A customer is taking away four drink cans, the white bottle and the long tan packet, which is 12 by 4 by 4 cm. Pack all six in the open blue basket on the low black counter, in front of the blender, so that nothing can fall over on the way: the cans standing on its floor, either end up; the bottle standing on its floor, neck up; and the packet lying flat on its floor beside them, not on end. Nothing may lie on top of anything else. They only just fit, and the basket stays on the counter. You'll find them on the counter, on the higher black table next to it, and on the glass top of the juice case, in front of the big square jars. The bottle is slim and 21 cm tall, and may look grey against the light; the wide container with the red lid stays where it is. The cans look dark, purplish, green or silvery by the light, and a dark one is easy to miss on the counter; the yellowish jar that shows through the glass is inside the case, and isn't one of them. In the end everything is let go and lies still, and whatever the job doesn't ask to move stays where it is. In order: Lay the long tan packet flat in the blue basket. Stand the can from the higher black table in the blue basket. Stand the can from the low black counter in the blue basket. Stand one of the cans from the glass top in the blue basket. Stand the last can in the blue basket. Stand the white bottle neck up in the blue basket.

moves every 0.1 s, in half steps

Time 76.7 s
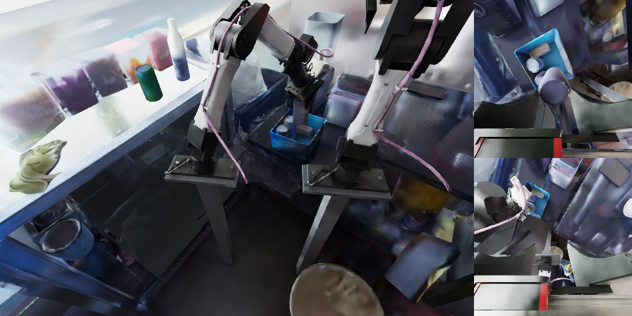C548 R589560413509586551598501480070 L556638445544587523550498413064

hold
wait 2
L506514503499500499490
L513530505497502497490
L515554505
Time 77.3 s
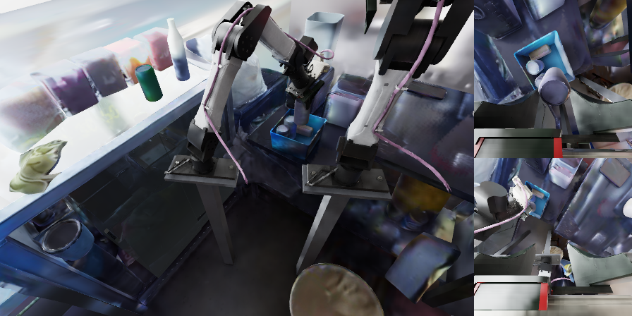C548 R589560413509586551598501480070 L557640446546586524550498413064

L514568500494502497490
L510576499493502498490
L504578496493502501490
L499580493493502504490
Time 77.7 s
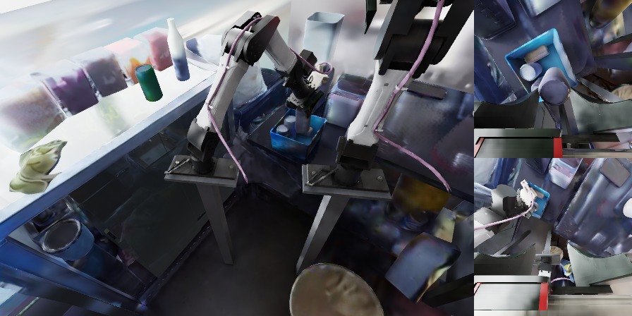C548 R589560413509586551598501480070 L560653446547586522549496413064

L497580494494500503490
L499578496
L499576496
L497578491
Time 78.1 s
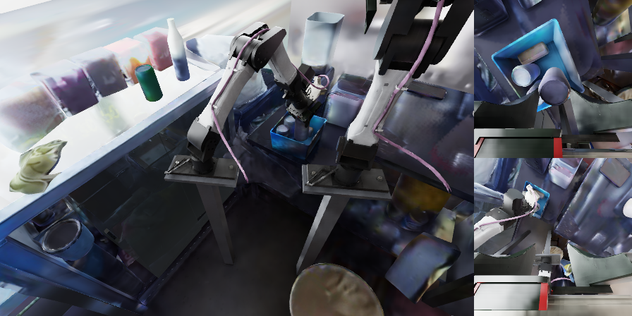C548 R589560413509586551598501480070 L560666447547586522548496413064

L496580490
L496554490
L505540485496500504490
L515530483497500506490
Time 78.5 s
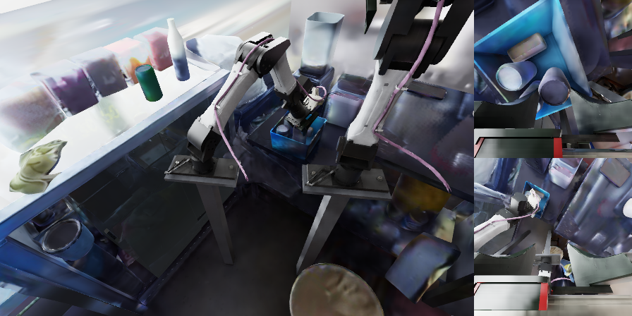C548 R589560413509586551598501480070 L560676445545587520548495412064

L516522488
L508522479
L496522476497496506490
L492522477497494506490
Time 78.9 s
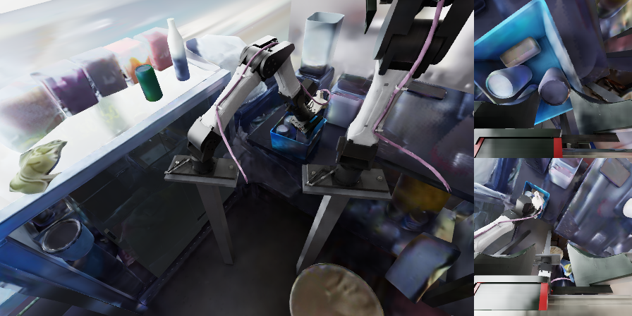C548 R589560413509586551598501480070 L564678443546587519546495411064

L489518480497494506490
L486520480497494506490
L484524480497494506490
L481528477497494506490
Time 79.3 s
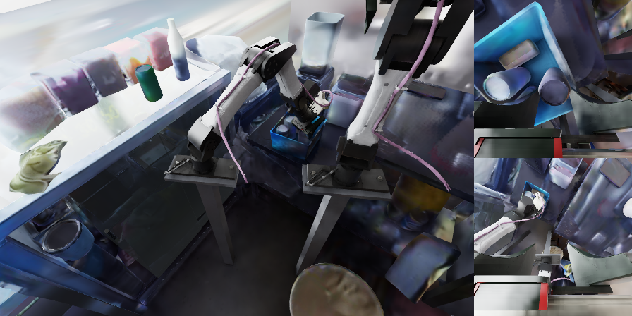C548 R589560413509586551598501480070 L566678442546586521546496411064

L478528474494494505490
L475532471493496507490
L475536468491496508490
L475534468491496508490
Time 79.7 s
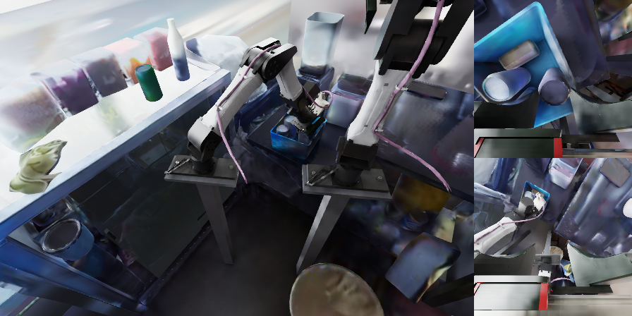C548 R589560413509586551598501480070 L566679442546586522547497412064

L477530470491496508490
L477524472491496505490
L478522474491498505490
L478522474491498505490
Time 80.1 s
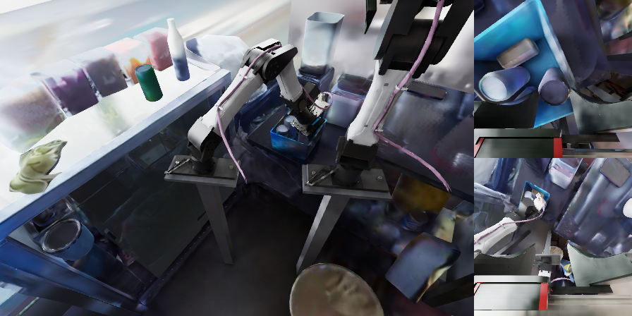C548 R589560413509586551598501480070 L565680442545586522547497412064

L478522474491498505490
L481520477493498504490
L488514484496498504490
L486512485496498504490
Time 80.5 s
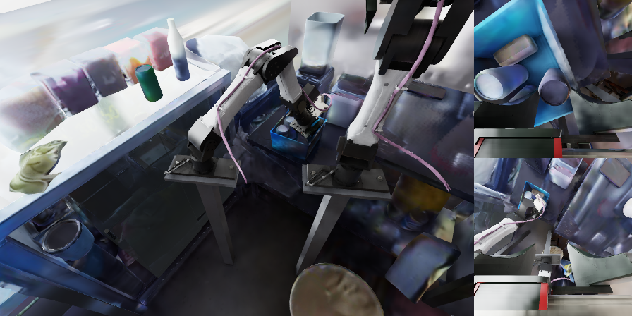C548 R589560413509586551598501480070 L565681441545587521548496412064

L486512485494500505490
L486512485496500504490
L486506485496500504490
L486502485496500504490
L488500484496500504490
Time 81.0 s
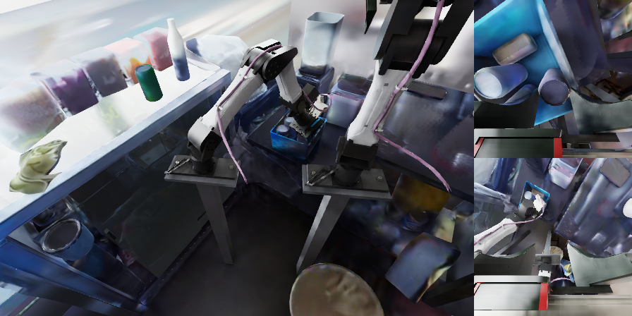C548 R589560413509586551598501480070 L564681440545587521549496413064

L488496484
L488498484
L486498485
L490498490
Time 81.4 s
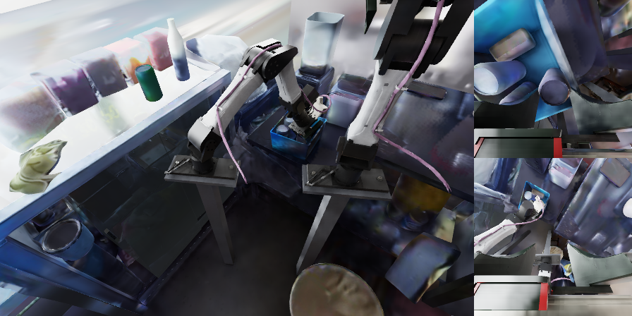C548 R589560413509586551598501480070 L563681438544587520549496413064

L493498493
L496498496
L494498497
L494498497
L496498496
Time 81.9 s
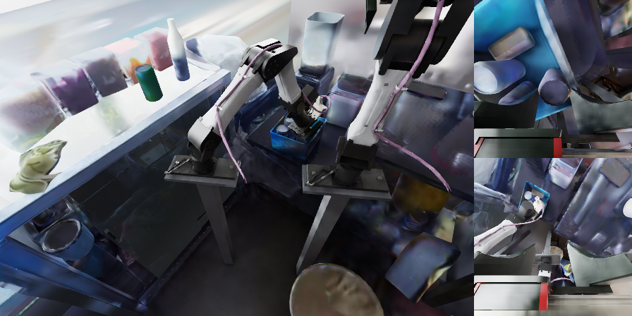C548 R589560413509586551598501480070 L562681438544588520549496413064

L497498497
L497498497
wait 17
L501498501500500500514
L501498501500500500507
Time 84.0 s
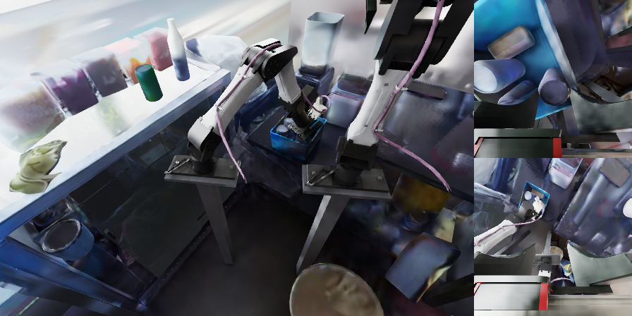C548 R589560413509586551598501480070 L562681437543588519549495413068

L503498503501500499506
L504498507
L503498509
L503498509
L503500509
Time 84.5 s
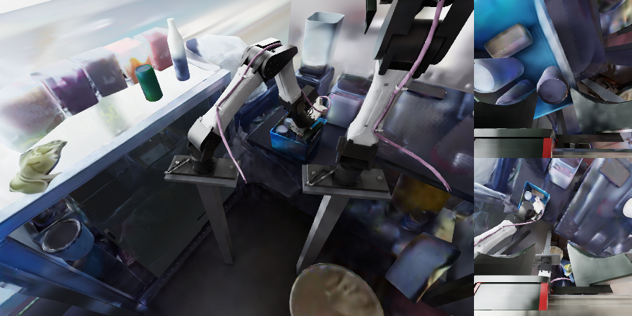C548 R589560413509586551598501480070 L562681436543588518548494413071

L500500508
L500500508
L500494508
L501488507
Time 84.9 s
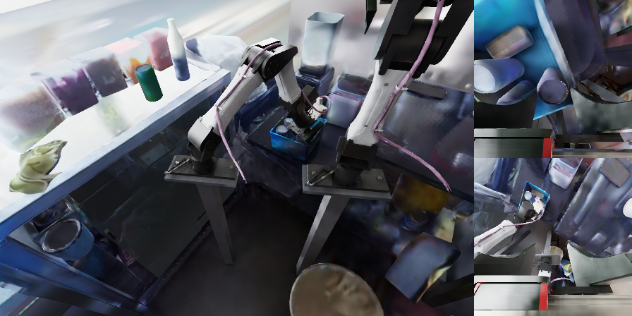C548 R589560413509586551598501480070 L562681436544588519548494413071

L501468510
L504450513
L498422516503496500500
L492406518503494500500
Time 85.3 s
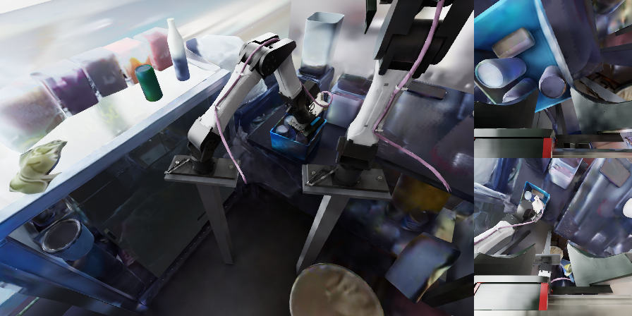C548 R589560413509586551598501480070 L562674436543589518548494413071

L470396515501484501500
L447396511500478503500
L418402509498468504500
L401404514497462506500
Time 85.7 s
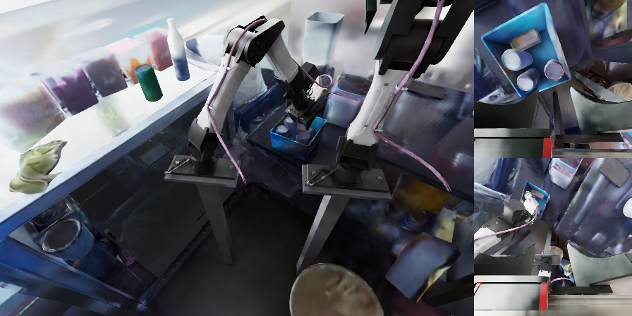C548 R589560413509586551598501480070 L555656435541589520555494417071

L389410514496458507500
L389412511497458506500
L391418507497460506500
L389424505497462506500
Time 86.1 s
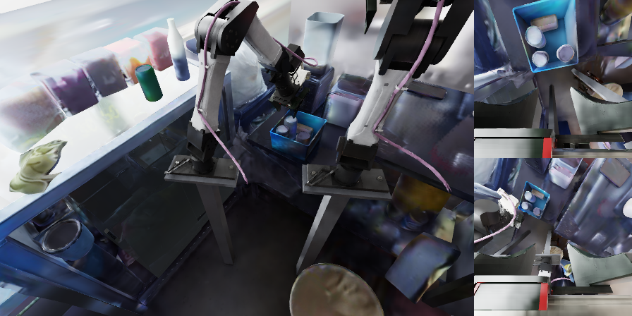C548 R589560413509586551598501480070 L538640435534591526570494429071

L395434506498464507500
L397440504498466507500
L402448504498468507500
L407452503498470504500
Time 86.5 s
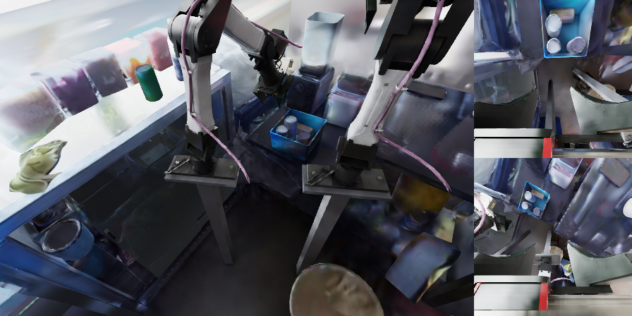C548 R589560413509586551598501480070 L523628435528591530581495441071

L409456503498472504500
L412460500497472506500
L415462500498474507500
L416464502500474506500
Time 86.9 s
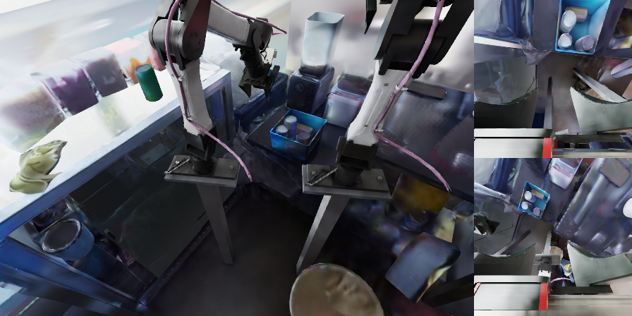C548 R589560413509586551598501480070 L510620435523592533588495452071

L415464500500474506500
L417466499500474506500
L417466499500474506500
L417466499500474506500
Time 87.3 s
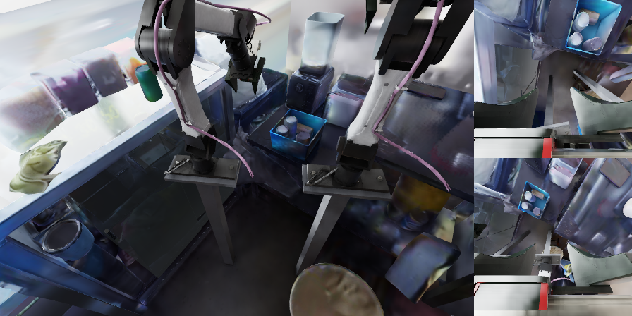C548 R589560413509586551598501480070 L498613434518591536593496463071

L417464499500474506500
L418460501501474504500
L421456503503476506500
L422450508504476504500
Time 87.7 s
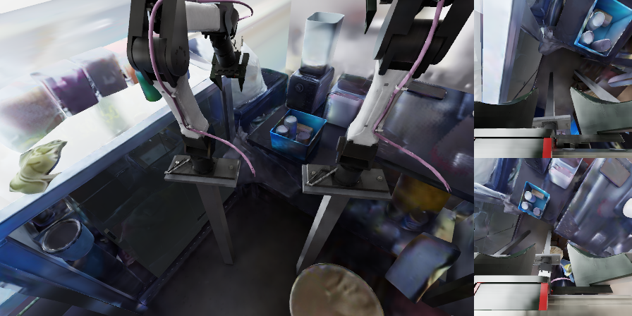C548 R589560413509586551598501480070 L485608432512592537597497477071

L423444512507476504500
L422440513510476505500
L422438511508478506500
L422440508508478506500
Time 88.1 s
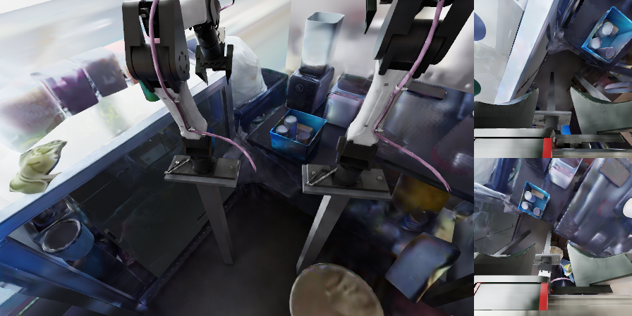C548 R589560413509586551598501480070 L473600431506592540600498491071

L421440506507478507500
L419442505507478507500
L419442505508478509500
L418444503508478509500
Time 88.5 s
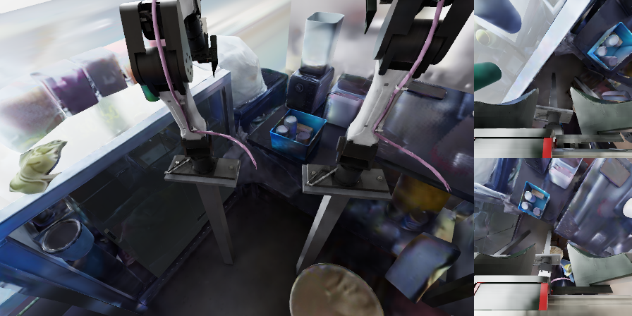C548 R589560413509586551598501480070 L461593431499590543600499505071

L418444501507476507500
L415444500505476509500
L417446499505476509500
L417448499504476507500
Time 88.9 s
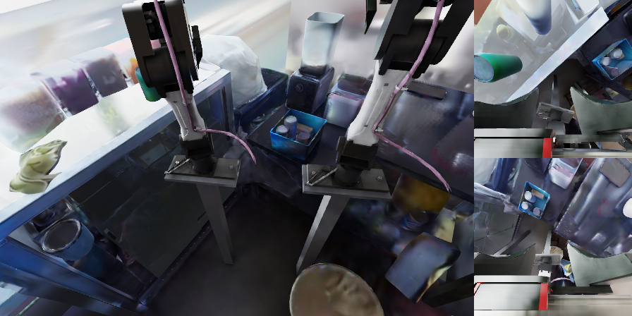C548 R589560413509586551598501480070 L449585430490589545598501519071

L414456499501474507500
L414460502500474506500
L412468503497474503500
L411472502497474503500
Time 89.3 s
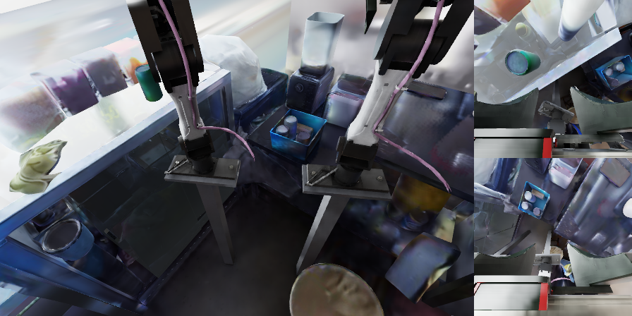C548 R589560413509586551598501480070 L435578429481588545594502535071

L414480505497474500500
L424486503496478498500
L436490505496482498500
L446496507497486497500
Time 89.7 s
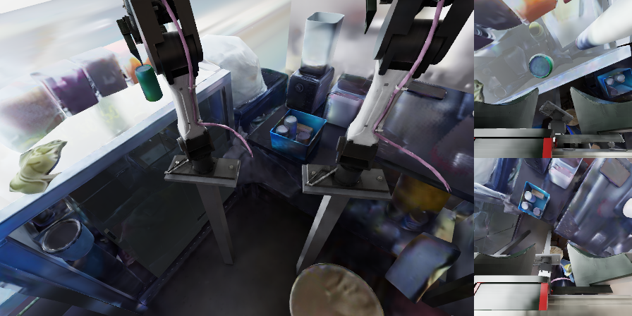C548 R589560413509586551598501480070 L424576429476588541588502547071

L455498507497488497500
L460500507496488496500
L466500508497490494500
L469500508497490494500
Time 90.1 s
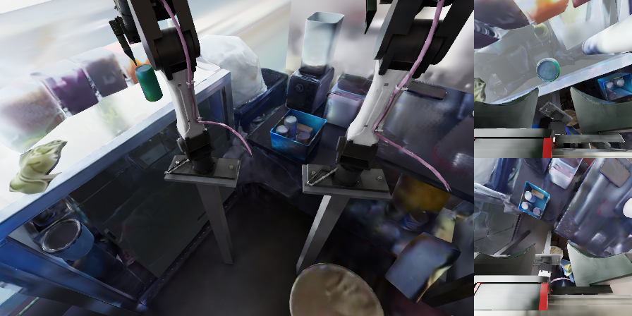C548 R589560413509586551598501480070 L419577430475588539586502552071

L474500505499492496500
L476502506499492496500
L476502506499492496500
L473504509497490494500
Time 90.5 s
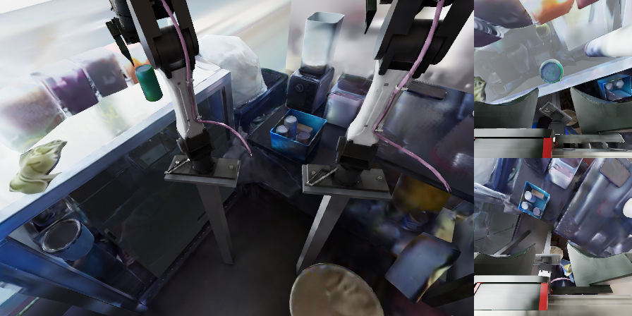C548 R589560413509586551598501480070 L417577430474589538584501554071

L477502508499492496500
L483500505499494496500
L487500504
L489498505
L489500505
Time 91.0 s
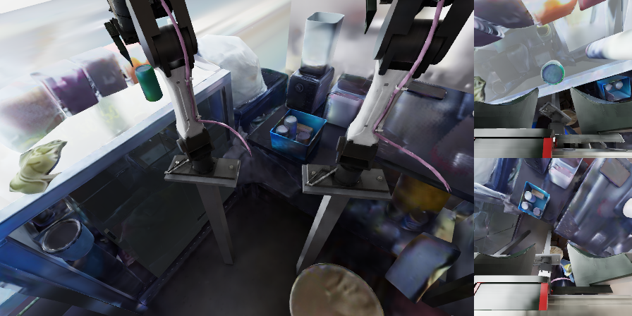C548 R589560413509586551598501480070 L416577430474589538583501555071

L489500505
L490502504
L496502501
hold
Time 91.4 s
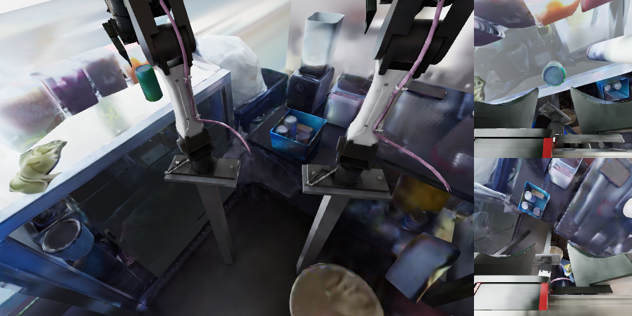C548 R589560413509586551598501480070 L415577431475590537583500556071

hold
hold
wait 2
L496514504500500500517
L491528505501500501517
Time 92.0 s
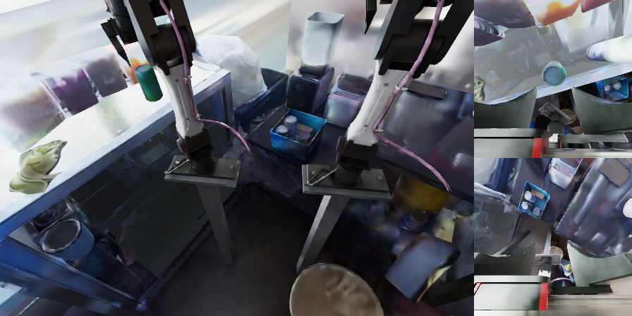C548 R589560413509586551598501480070 L414577431474589538582500557082

L490542510500500500509
L496556504
L500552503
L499548501
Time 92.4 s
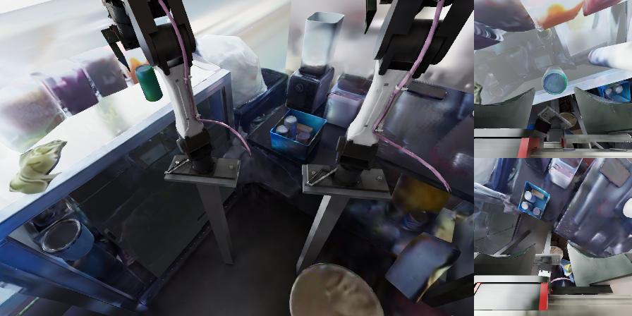C548 R589560413509586551598501480070 L412582433474589538582500557087

L501538499
L501534499
L500534500
L500536500
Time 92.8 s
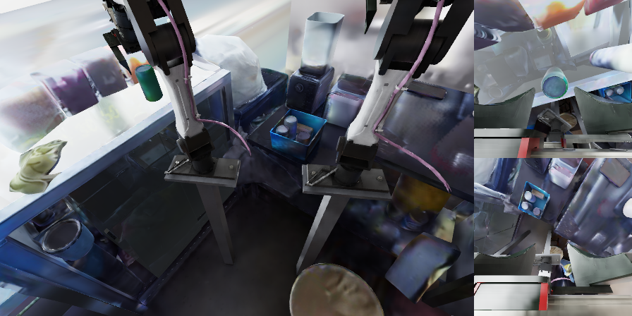C548 R589560413509586551598501480070 L412585434474588538582500557087

L500538500
L500538500
L501536499
L503530497
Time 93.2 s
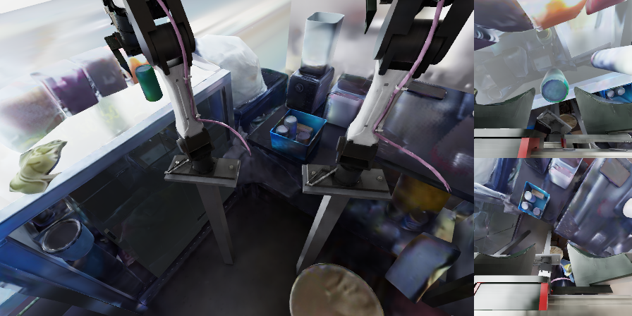C548 R589560413509586551598501480070 L411587435474589538582500557087

L503526497
L503524497
L504522496
L503524494
L504524496
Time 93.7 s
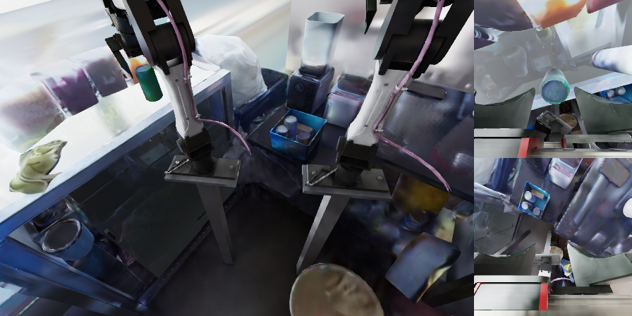C548 R589560413509586551598501480070 L411589435474589538582500557087

L503518497
L501508499
hold
hold
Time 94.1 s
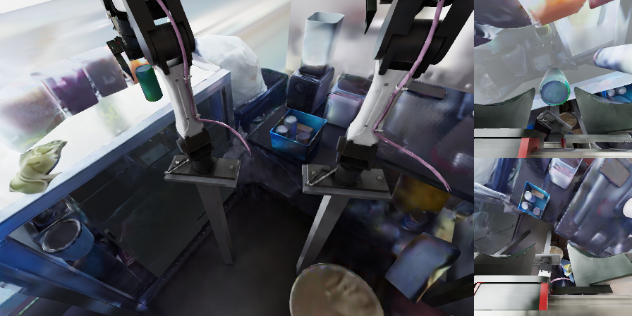C548 R589560413509586551598501480070 L412590434475589537582500557087

hold
hold
hold
L500500500501500501460
L500500500501500501460
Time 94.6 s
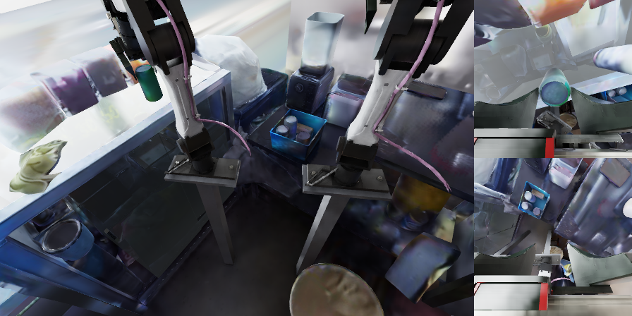C548 R589560413509586551598501480070 L412591434475589537582500557066

L501498499500500500460
L501498499500500500460
L501498499500500500460
L501498499500500500460
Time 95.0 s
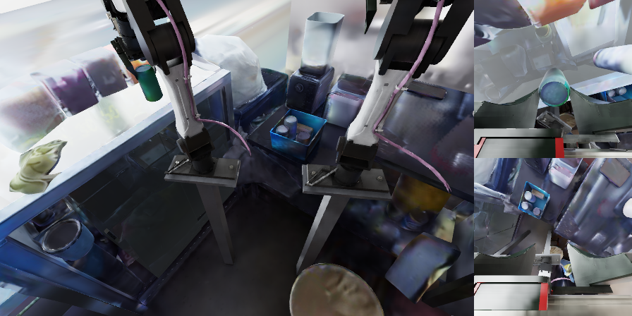C548 R589560413509586551598501480070 L412591434475589537582499557063

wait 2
L500490500
L499480501
L498460504
L498440510501502501490
L504422521507510507490
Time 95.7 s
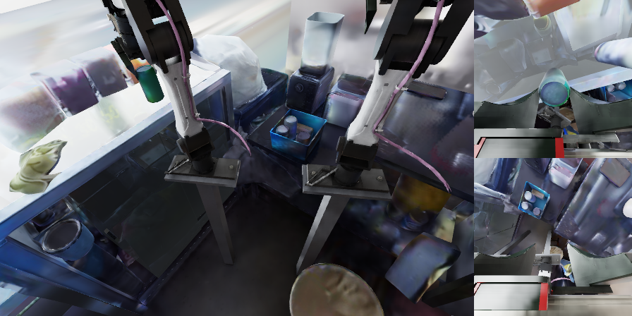C548 R589560413509586551598501480070 L413589432479592532582499557063

L513408529515516513490
L537412528517524515490
L560424526515532513490
L576430519517534512490
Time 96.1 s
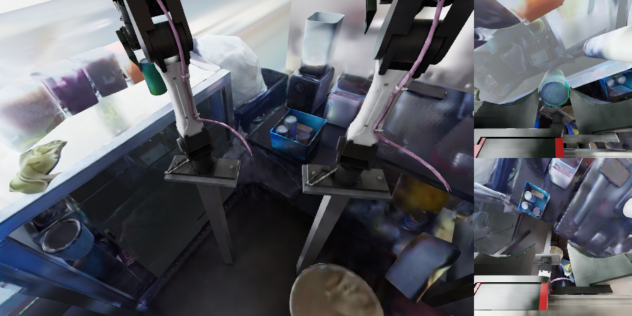C548 R589560413509586551598501480070 L420584435481592534588500547063

L580426518519534512490
L583432515521534510490
L586448512515534508490
L587462511513532505490
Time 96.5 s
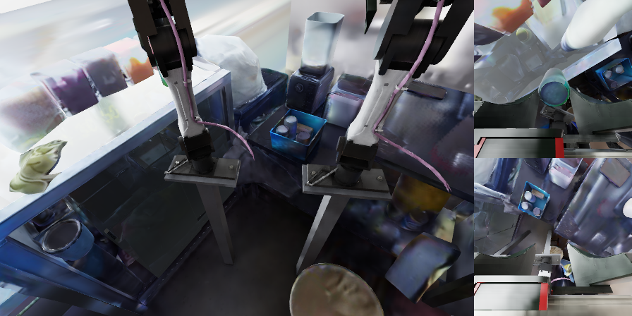C548 R589560413509586551598501480070 L433578438486590542595501530063

L589474510510532502490
L589482507508530500490
L586484507508530500490
L586484507510528499490
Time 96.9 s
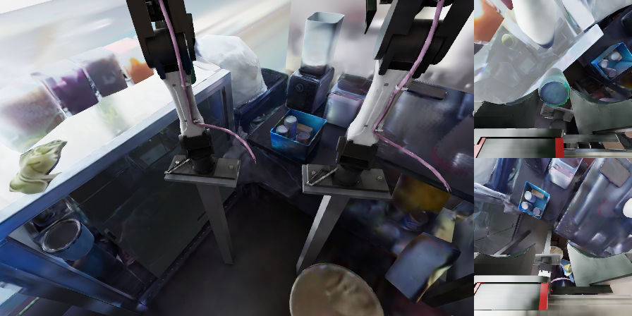C548 R589560413509586551598501480070 L448580440494590542599500513063

L586484510510528499490
L586486512511526497490
L584486517513524496490
L583490515511524495490
